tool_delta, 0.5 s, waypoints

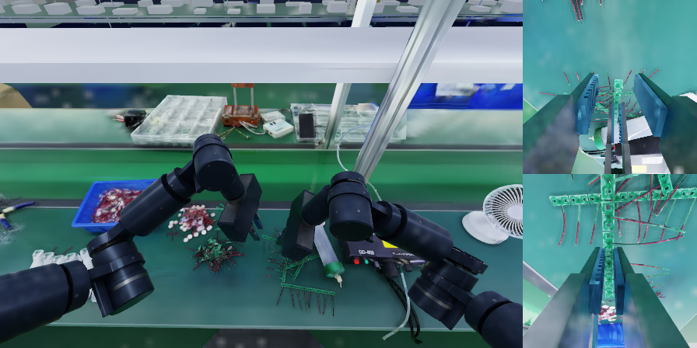R 53 587 289, -36 93 10, -26 0 -97, 7. L -14 561 303, 30 95 -8, 26 0 97, 31. Base. Head 0 46. Camera 652, 0 72 69, 100 1 0

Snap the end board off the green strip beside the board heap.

R500501500500500500493 L501501505500500500489 B500500500 E500499
